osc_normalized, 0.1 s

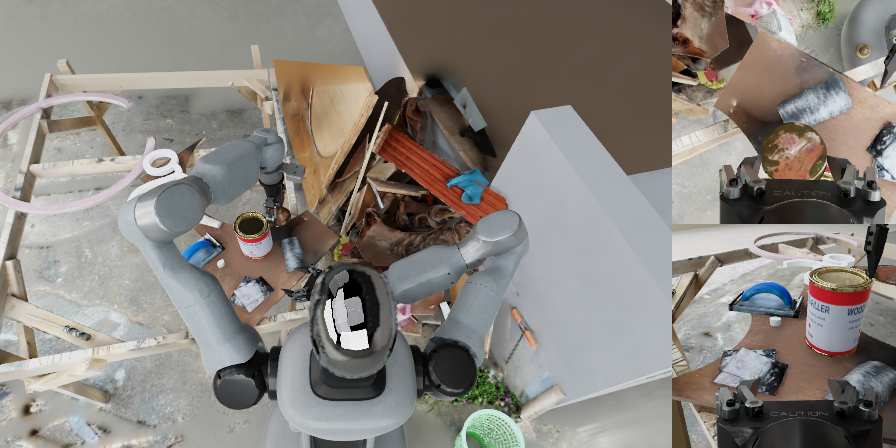R 328 148 81, 41 75 -52, 87 -49 0, 76. L 505 186 164, 1 0 -100, -98 21 -1, 73. Camera -187 41 1190, 54 -3 -84, -1 -100 2

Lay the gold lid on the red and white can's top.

[0.000, 0.000, 0.000, 0.000, 0.000, 0.000, -0.49, -0.015, 0.125, 0.006, 0.003, 0.001, -0.024, -0.22]
